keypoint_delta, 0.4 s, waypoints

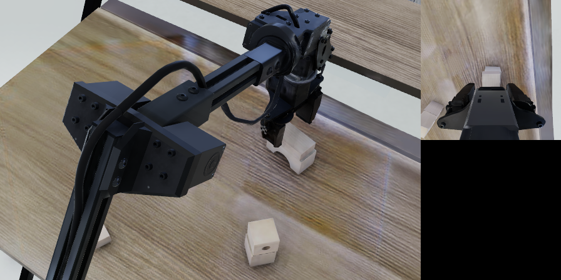R 101 530 421, 0 100 -1, 74 1 68, 50. Camera 593, 0 80 60, 100 0 0

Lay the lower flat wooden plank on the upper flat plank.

R505513495497500498504500504
